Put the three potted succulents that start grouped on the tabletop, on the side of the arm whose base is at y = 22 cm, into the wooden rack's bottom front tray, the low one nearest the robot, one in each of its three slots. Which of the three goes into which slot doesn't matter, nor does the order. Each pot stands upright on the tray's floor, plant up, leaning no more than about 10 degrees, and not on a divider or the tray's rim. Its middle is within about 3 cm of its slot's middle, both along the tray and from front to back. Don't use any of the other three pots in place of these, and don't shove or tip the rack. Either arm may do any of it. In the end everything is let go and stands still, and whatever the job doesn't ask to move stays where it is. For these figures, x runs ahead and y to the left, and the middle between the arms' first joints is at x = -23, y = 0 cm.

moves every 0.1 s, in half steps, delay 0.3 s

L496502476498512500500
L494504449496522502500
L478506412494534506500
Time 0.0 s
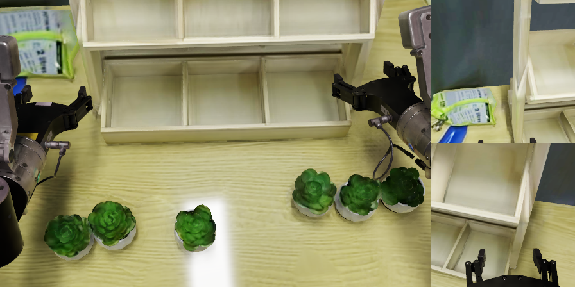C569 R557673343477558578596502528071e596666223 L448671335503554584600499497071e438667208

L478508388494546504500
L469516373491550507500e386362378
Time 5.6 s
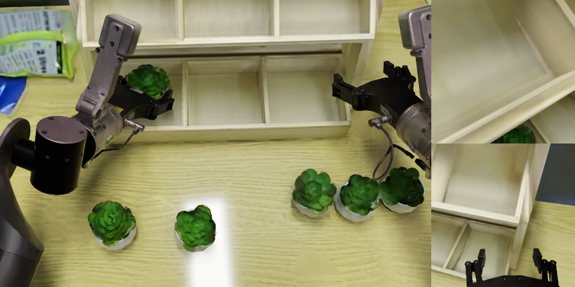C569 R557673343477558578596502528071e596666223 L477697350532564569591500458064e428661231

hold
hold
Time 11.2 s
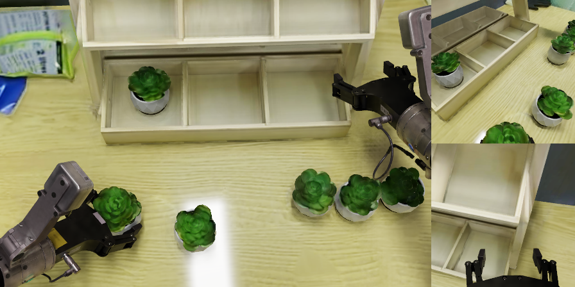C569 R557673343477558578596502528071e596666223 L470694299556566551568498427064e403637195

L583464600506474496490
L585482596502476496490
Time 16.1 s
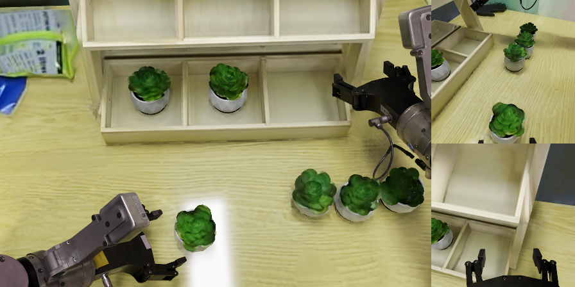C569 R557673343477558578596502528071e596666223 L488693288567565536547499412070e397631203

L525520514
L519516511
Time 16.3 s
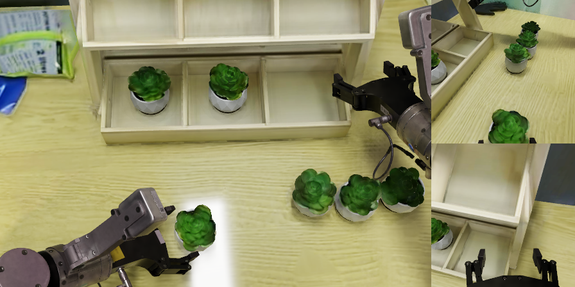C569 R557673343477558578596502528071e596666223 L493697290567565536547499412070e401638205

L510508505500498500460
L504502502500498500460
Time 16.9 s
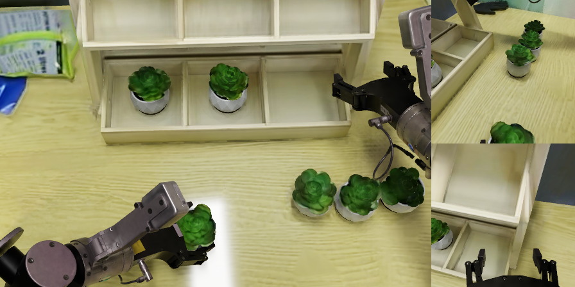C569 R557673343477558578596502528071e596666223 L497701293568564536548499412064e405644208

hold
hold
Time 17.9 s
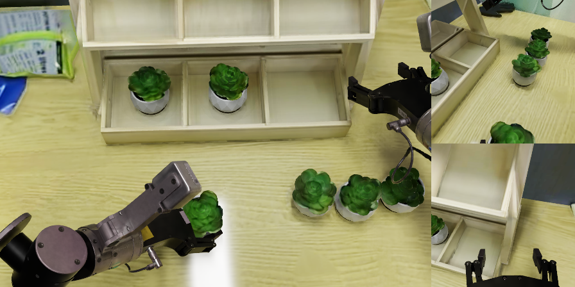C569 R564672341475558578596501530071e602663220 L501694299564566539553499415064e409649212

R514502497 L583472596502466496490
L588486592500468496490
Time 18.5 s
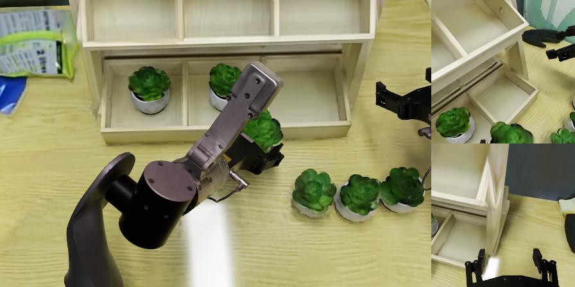C569 R571672339476558578596500529071e610659216 L522683326548565559578500437064e445667230

L570504585500494498490e544464585
L544524565
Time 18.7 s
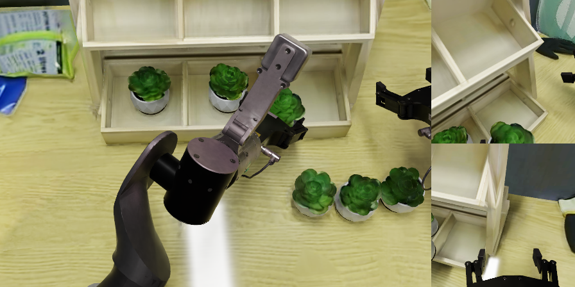C569 R571672339476558578596500529071e610658217 L529683336543565563583500444064e457667235

L531538542
Re518488499 L515554517
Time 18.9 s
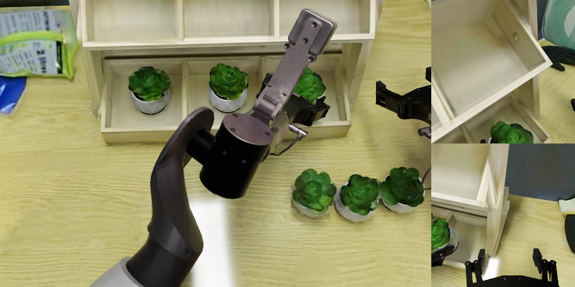C569 R571672339476558578596500529071e612657217 L537684344541565564585499447064e464665242

Re522486502 L506556506
L502544500e475496512
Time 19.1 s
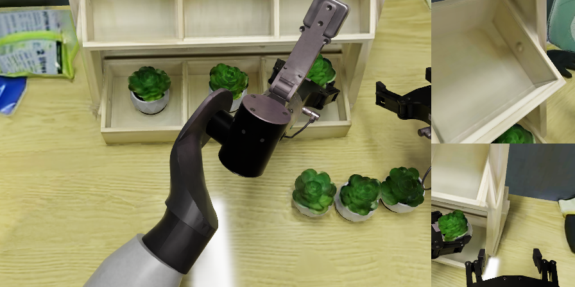C569 R571672339476558578596500529071e613657217 L541687350540564565585499448064e466663248

L498536498e473494516
L494512506
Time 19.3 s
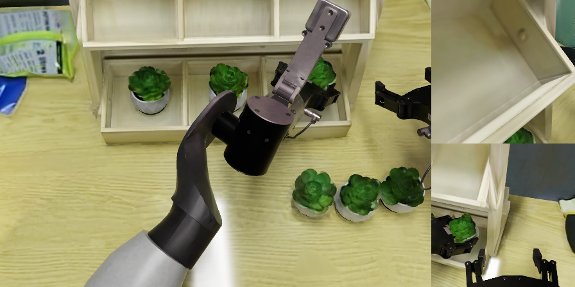C569 R571671339476558578596500529071e614656217 L542693352541564565585499448064e466662249

Re508494499 L500500504
Re508494499 L502496504
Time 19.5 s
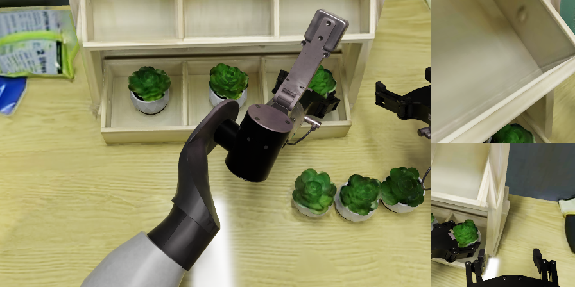C569 R571672339476558578596500529071e615655217 L543697351541565564585498448064e465662249

L500496504
L500496504
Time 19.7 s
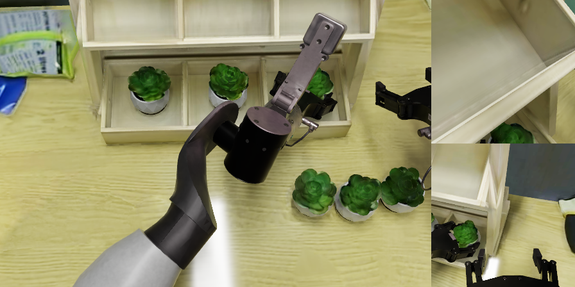C569 R571672339476558578596500529071e615655217 L542699351540565565585499448064e463662250

L502496502
L502496502
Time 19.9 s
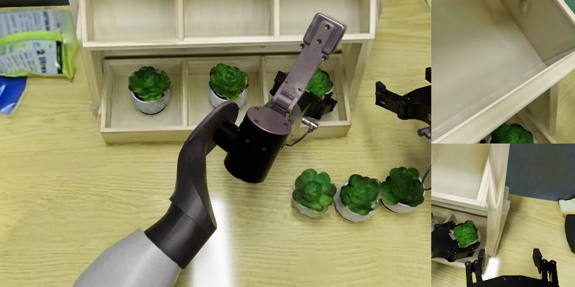C569 R571672339476558578596500529071e616654217 L542699351540565565585499448064e463661250

L502496502
L500496502
L500496502
L500498502
L500498502
L500496502
L500496502
L500498502
L500498502
L500498502
L500496502
L500496502
L500498502
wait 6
L500498502500498500514
L500498500500498500508
L502498500500500500507
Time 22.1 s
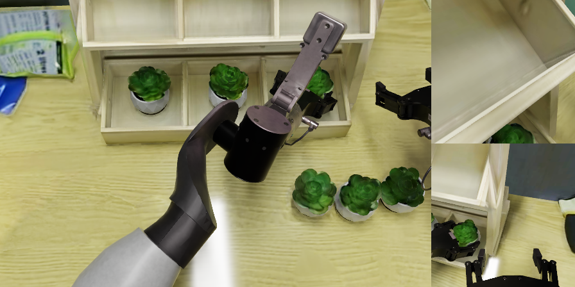C569 R571672339476558578596500529071e616654217 L542698352540564565585499448064e463661250

Le487494511
L495482486e476498504
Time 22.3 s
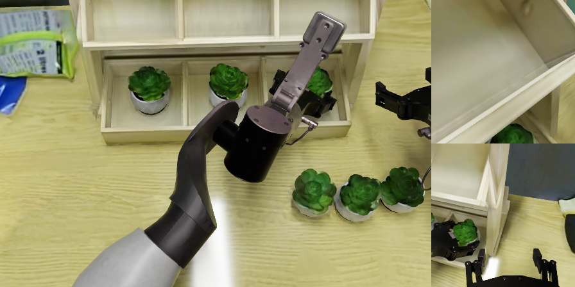C569 R571672339476558578596500529071e616654217 L542698352540564565585500448066e463661250

L482464475
L473434454
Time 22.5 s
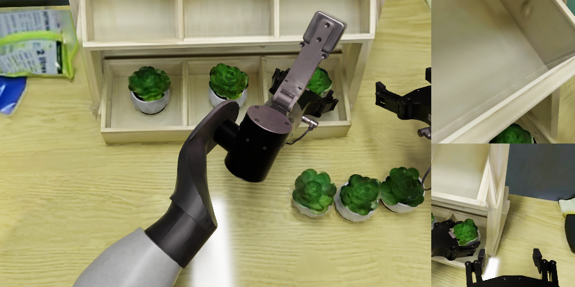C569 R571672339476558578596500529071e616654217 L542698352540564565586499448070e463661251

L464418437
L461418433e460514467
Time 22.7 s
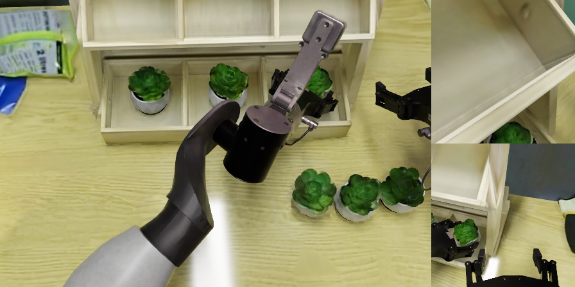C569 R571672339476558578596500529071e616654217 L541696350540565565586500448070e461661251

L462430435e460510469
L467454452
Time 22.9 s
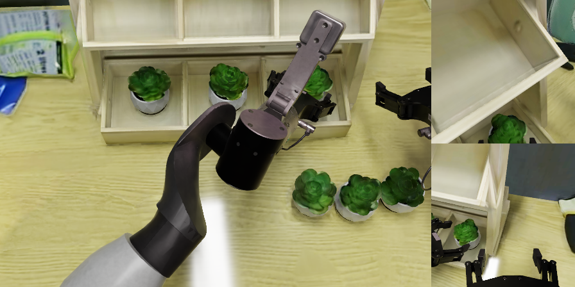C569 R571672339476558578596500529071e616654217 L538689345539565565585500448070e458662248

L481470463
L487490479
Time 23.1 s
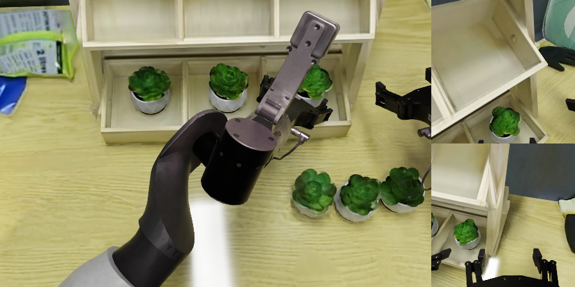C569 R571672339476558578596500529071e616654217 L534680339540565565586499448070e455664245

L495498492e486498501
L498504498e488496505
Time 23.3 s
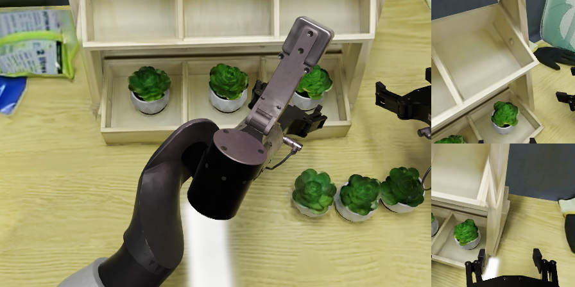C569 R571672339476558578596500529071e616654217 L532676334540564565585500448070e453665243

hold
hold
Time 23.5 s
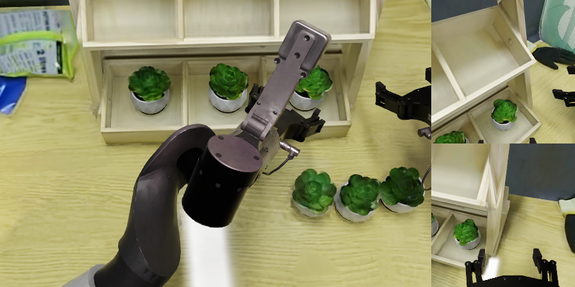C569 R571672339476558578596500529071e616654217 L531675333540564565585499448070e452665242

hold
hold
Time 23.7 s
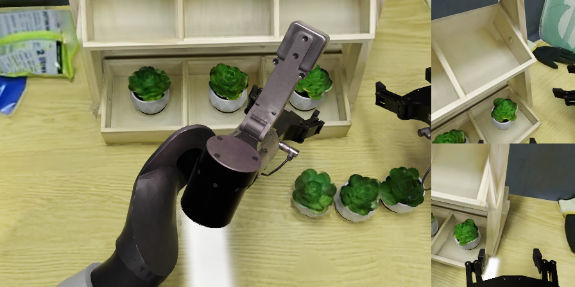C569 R571672339476558578596500529071e616654217 L531675332540564565585499448070e451665242

hold
hold
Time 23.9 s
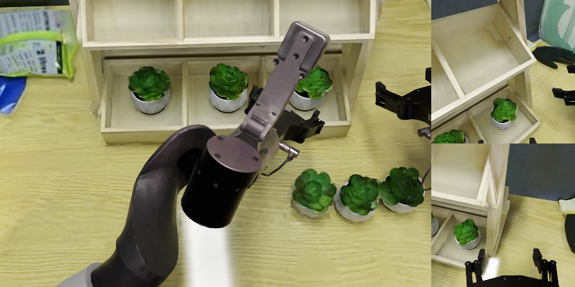C569 R571672339476558578596500529071e616654217 L531675332540564565585499448070e451665242

hold
hold
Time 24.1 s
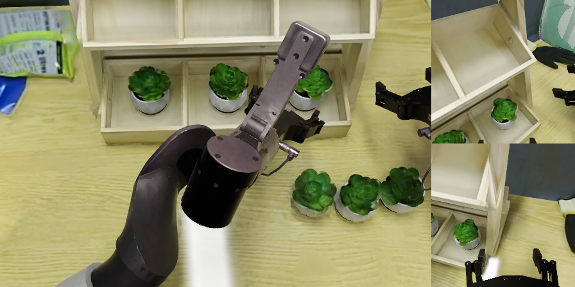C569 R571672339476558578596500529071e616654217 L531675332540564565585499448070e451665242

hold
hold
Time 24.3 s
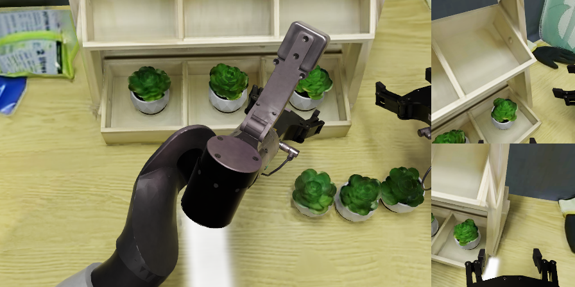C569 R571672339476558578596500529071e616654217 L531675332540564565585499448070e451665242

hold
hold
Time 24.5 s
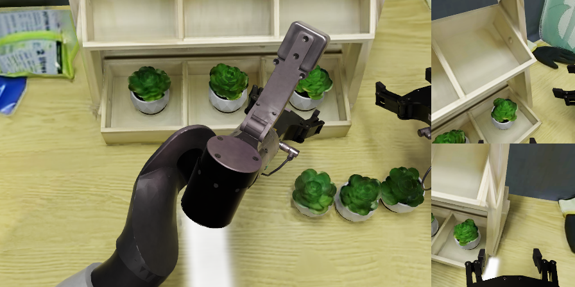C569 R571672339476558578596500529071e616654217 L531675332540564565585499448070e451665242

hold
hold
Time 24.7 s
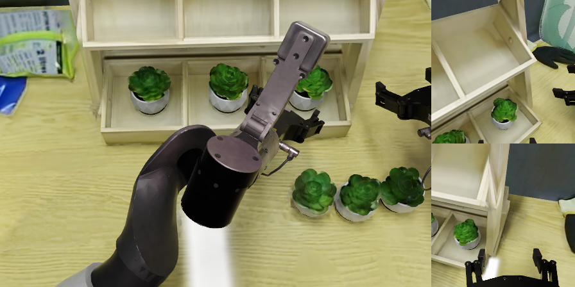C569 R571672339476558578596500529071e616654217 L531675332540564565585499448070e451665242

done
